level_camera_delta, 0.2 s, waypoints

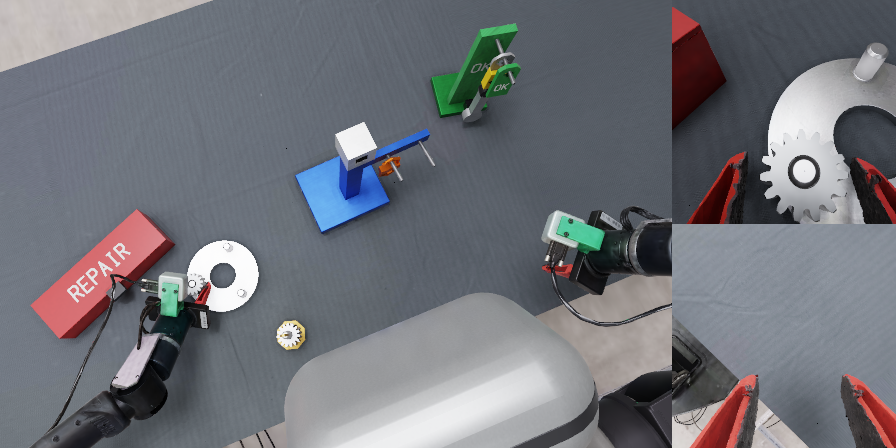R 332 714 116, -34 93 15, 40 0 92, 40. L -270 891 87, 11 65 75, 99 0 -14, 53. Camera 919, 0 97 22, 100 0 0

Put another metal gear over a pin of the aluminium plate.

R500500500 L498482479500500500502
